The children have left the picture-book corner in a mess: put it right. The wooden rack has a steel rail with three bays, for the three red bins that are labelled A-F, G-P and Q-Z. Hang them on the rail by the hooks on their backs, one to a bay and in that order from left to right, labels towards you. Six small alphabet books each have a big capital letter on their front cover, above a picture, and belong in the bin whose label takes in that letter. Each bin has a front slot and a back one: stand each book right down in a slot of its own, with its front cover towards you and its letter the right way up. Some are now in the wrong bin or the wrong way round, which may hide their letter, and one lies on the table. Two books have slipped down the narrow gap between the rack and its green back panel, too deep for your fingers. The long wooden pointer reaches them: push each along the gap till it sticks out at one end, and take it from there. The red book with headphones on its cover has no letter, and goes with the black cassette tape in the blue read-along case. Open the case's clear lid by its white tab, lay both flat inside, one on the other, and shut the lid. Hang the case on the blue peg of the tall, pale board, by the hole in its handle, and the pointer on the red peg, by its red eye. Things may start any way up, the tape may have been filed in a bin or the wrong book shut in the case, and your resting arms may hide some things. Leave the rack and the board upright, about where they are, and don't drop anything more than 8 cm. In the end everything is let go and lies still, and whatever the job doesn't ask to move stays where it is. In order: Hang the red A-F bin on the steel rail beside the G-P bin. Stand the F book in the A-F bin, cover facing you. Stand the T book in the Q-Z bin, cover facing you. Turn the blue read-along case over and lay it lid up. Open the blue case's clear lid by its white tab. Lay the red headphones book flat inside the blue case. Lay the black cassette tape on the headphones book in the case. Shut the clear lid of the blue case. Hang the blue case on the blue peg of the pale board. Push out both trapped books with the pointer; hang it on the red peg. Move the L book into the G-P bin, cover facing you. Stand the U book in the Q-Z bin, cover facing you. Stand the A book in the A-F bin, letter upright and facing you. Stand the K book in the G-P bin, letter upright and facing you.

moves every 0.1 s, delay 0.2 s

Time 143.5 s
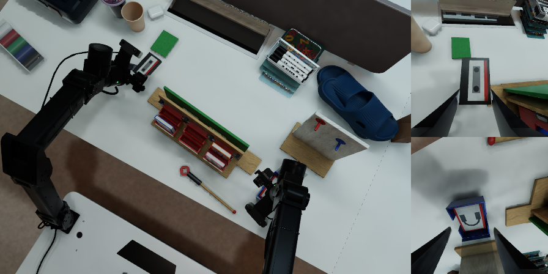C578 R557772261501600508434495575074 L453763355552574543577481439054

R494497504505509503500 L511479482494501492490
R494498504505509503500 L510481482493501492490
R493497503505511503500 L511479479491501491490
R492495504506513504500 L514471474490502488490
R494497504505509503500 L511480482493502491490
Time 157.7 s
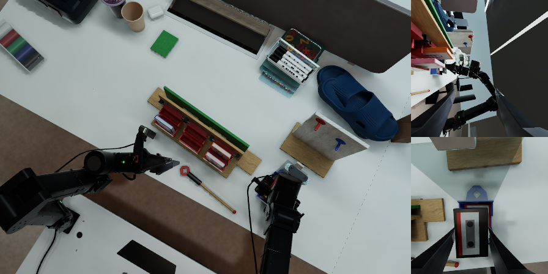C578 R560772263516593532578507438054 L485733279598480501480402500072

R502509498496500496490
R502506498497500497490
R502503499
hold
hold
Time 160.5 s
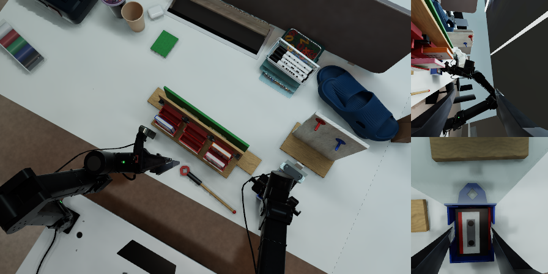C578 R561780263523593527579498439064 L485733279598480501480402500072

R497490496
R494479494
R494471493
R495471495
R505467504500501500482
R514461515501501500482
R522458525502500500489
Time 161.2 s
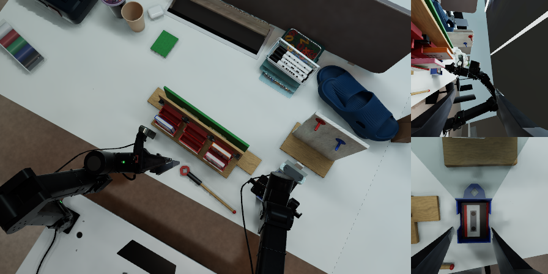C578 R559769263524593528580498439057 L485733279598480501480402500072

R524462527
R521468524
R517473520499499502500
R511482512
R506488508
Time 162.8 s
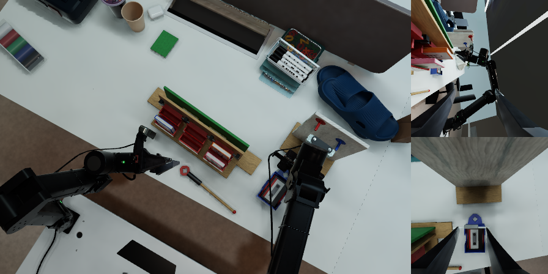C578 R574753280525592531579499439046 L485733279598480501480402500072

R502506502500500500464
R501502501501500500464
R500500501501500500478
R501500501501500500488
R500500501501500501488
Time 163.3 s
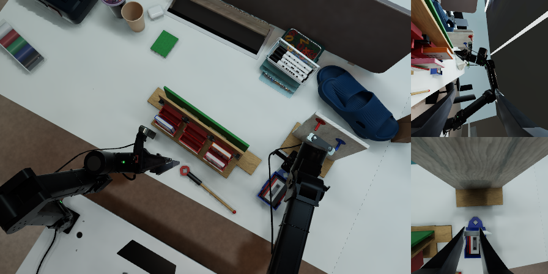C578 R574755281525591532579499439024 L485733279598480501480402500072

R500500501501500501488
R498500498504500498490
R496499496507500495490
R493497492512500491490
R491496490515500489490
R490496488516500488490
R489497487516500488490
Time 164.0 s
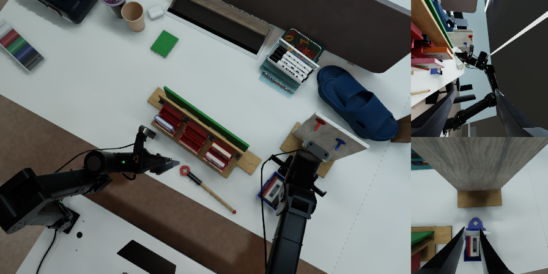C578 R573754278532585542579500439024 L485733279598480501480402500072

R489499487517500488490
R489500487517500487490
R489501487517500487490
R489502487517500488490
R489504487517500488490
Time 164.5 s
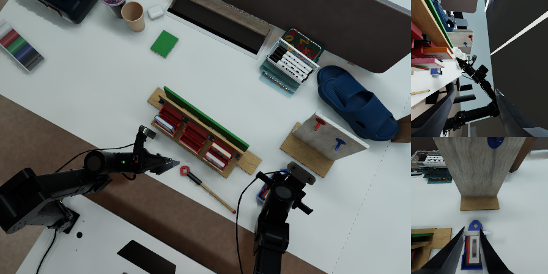C578 R567752271548562562580500440024 L485733279598480501480402500072

R489505486517500487490
R490505487516500488490
R491506488514500489490
R488512485509500494507
R484517480504500497500
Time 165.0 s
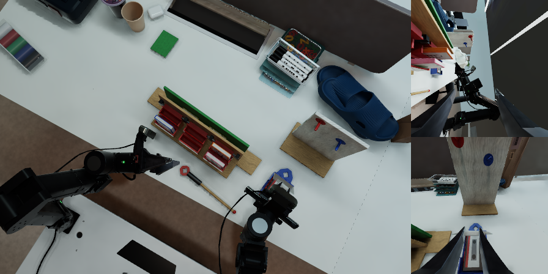C578 R562754264558529576580500439024 L485733279598480501480402500072

R483525479499500501500
R484530479496500503500
R487533483492500507500
R489535485488500509500
R492526490490500507500
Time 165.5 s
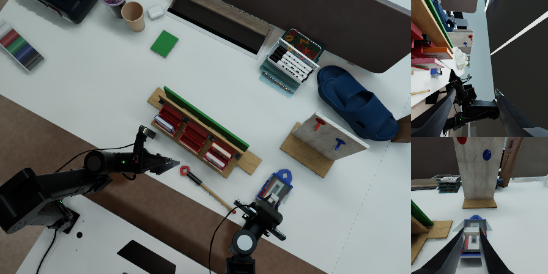C578 R555762256558528576579500439024 L485733279598480501480402500072

R494527491490499507500
R495525493491499507500
R495526494491499507500
R496520495493499505500
R497517496495500504500
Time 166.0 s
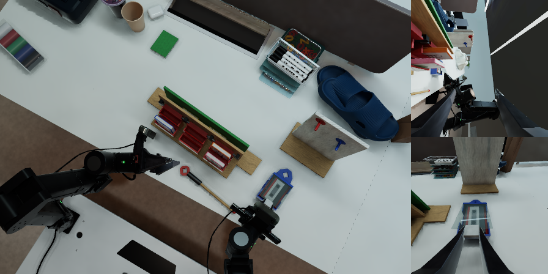C578 R553772253555543572579500439024 L485733279598480501480402500072

R498516497496500503500
R498516497496499503500
R499513497497499502500
R498511498498499502500
R498511498
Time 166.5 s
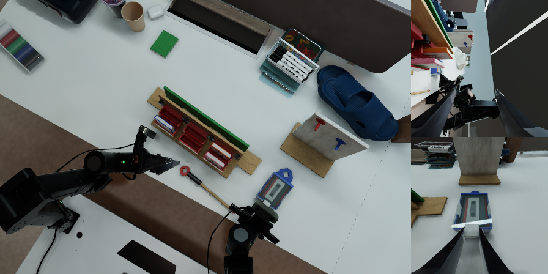C578 R553777253554548570579500439024 L485733279598480501480402500072

R498512497
R499510497
R498509497
R498509497497499502500
R498509496497499502500
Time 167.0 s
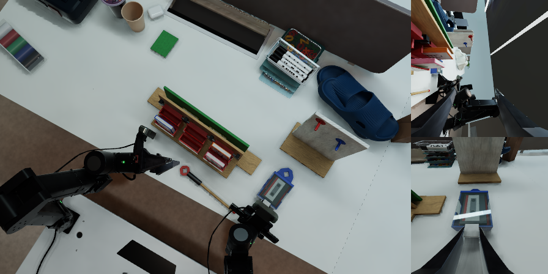C578 R553778253554547570579501439024 L485733279598480501480402500072

R497509496497499502500
R497509496497499502500
R498509496497499502500
R498509496497499502500
R498509496497499502500
R497509496497499502516
R497509496497499502516
R498506497498499501511
hold
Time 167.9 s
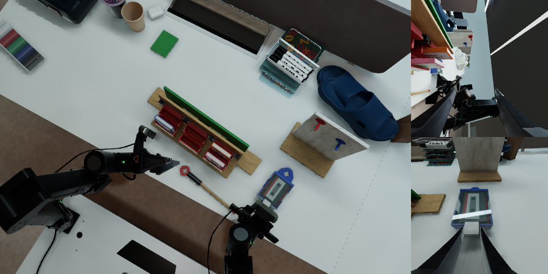C578 R552780252553549569579499439038 L485733279598480501480402500072

hold
hold
hold
R495491494502501500500
R491481489504501499500
R493477489498502500500
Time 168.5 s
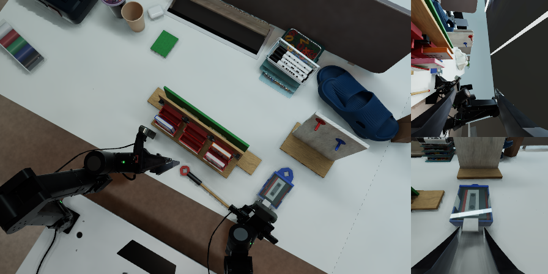C578 R551780251552549570580500440039 L485733279598480501480402500072

R498481491491501502500
R504487498484500505540
R507492503481499507540
R509496508480499509534
R511498510480499510515
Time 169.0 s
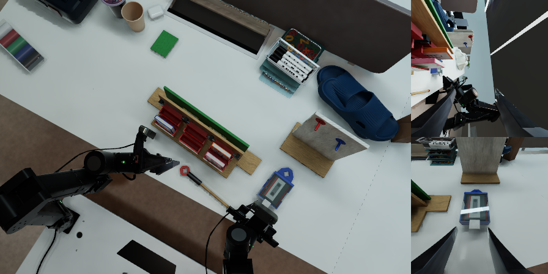C578 R550770251551556565580497440062 L485733279598480501480402500072

R512501511481499512506
R512502512482499512500
R512504513482499513500
R512504513483499513500
R506503506489500509500
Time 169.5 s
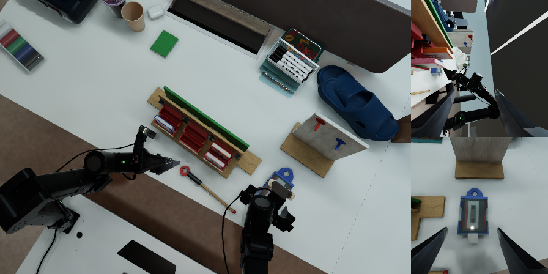C578 R557768259538581544581495441087 L485733279598480501480402500072

R505504504490500508500
R506504506491500509500
R507504508491501509500
R503503503494501506500
R501503501495500505500
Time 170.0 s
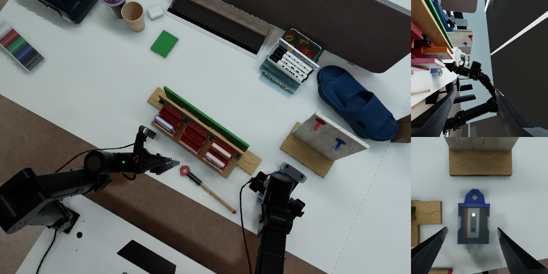C578 R562770264526592531580497441087 L485733279598480501480402500072

R503503501495501505500
R503503503495501505500
R502504502495501505500
R502504502496501505500
R502505501496501505500
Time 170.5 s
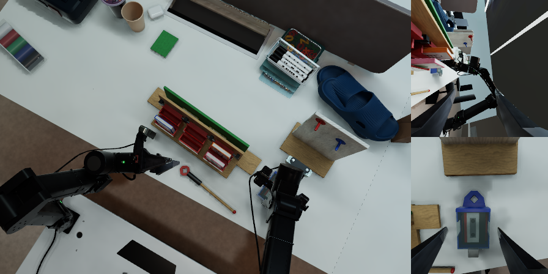C578 R563772267520595524580499440087 L485733279598480501480402500072

R501502499497500503500
R499500498
R499499498
R499499498
R499499498
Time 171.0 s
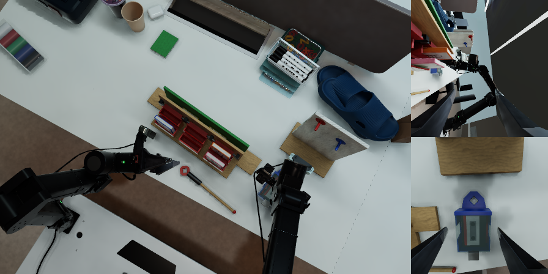C578 R564773267516596521579500439087 L485733279598480501480402500072

R499499498
R499499498
R499499498
hold
hold
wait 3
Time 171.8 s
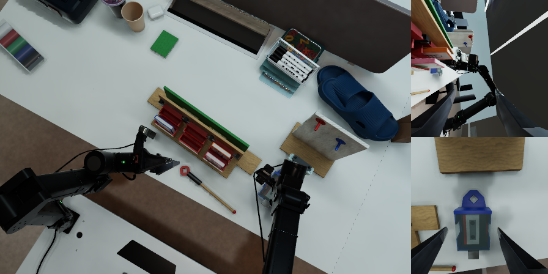C578 R564773267516597520580500439087 L485733279598480501480402500072

R503509504
R505519506
R507525508
R506525508
R505519507
R504515505
R502509503501501500474
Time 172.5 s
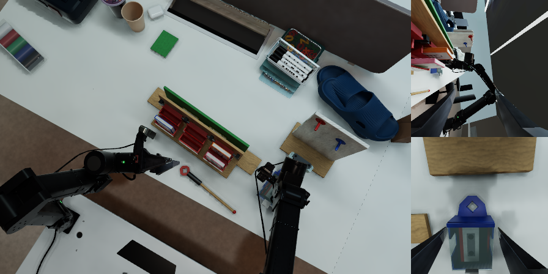C578 R566781270516597521580500439087 L485733279598480501480402500072

R501506501500501500474
R500504500500500500484
R500503500500500500488
R500503500500500500488
R500504500500501500488
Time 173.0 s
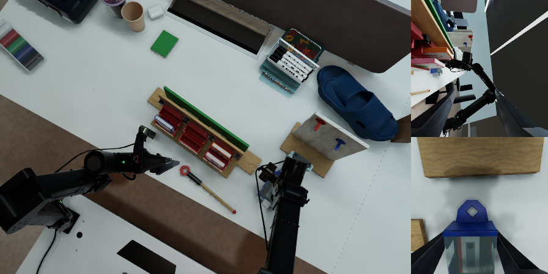C578 R566783270516596521580500439074 L485733279598480501480402500072

R500503500
R500503500
R500494500
R500484499
R500481499
R500480501
R500488501
R500494500
R500497500
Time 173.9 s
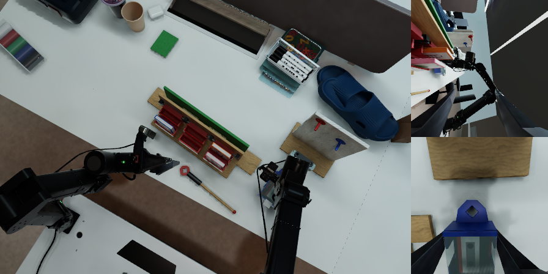C578 R566777270516597520580500439074 L485733279598480501480402500072

R500497501
R500497501
R500497501
R501497501
R501498501
hold
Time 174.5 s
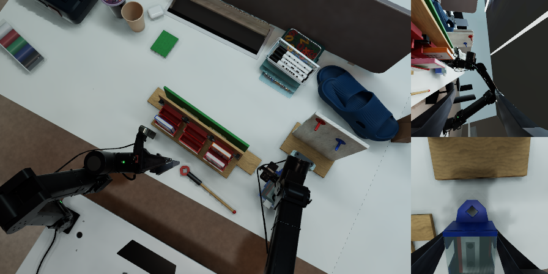C578 R566777270516597520579500439074 L485733279598480501480402500072

hold
R503495501504500497490
R505492502507500494490
R509484504512500490490
R513479506516499487490
R515475507518499486490
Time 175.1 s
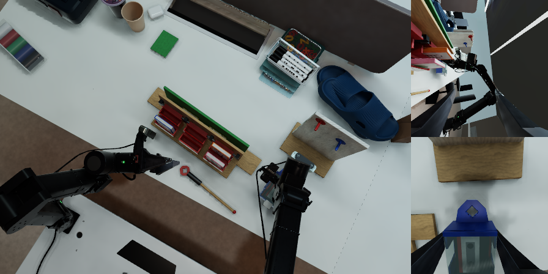C578 R567774270521594527579501439074 L485733279598480501480402500072

R516473509519499485490
R516473509519499485490
R516472509519499484490
R517472509519500484490
R517471509520500484490
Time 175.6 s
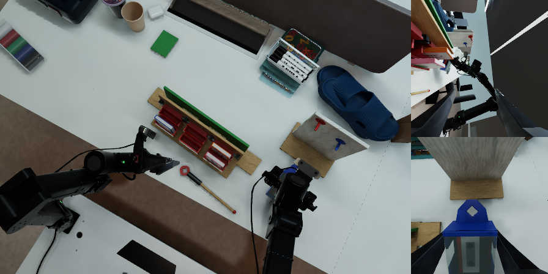C578 R572764271537577552581501441074 L485733279598480501480402500072

R518470509520500484490
R518468509520500484490
R517468510521500484490
R516468510521500484490
R516468510521500484490
